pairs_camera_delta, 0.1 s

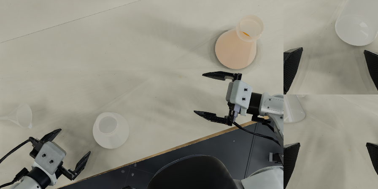R 142 -1 885, -93 -19 32, 25 -95 16, 83. L -161 115 891, 53 -55 64, 79 59 -15, 83. Camera 933, 0 -23 -97

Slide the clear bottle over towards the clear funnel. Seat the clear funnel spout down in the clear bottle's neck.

R: position x=-38 y=+15 z=-10 rotation rx=-0.7 ry=-4.1 rz=-4.8 | L: position x=+4 y=-8 z=-4 rotation rx=-8.4 ry=-6.9 rz=+2.5
